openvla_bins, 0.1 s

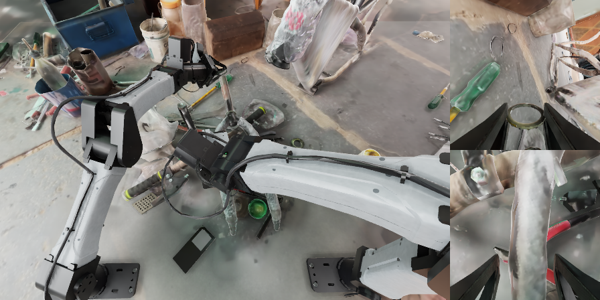R -14 59 521, -8 9 99, 98 -19 10, 59. L -17 -294 684, 72 -30 62, 52 -36 -78, 37. Camera 551, 1 -48 -88

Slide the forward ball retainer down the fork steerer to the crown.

128 128 128 128 128 128 130 128 127 126 130 128 128 70
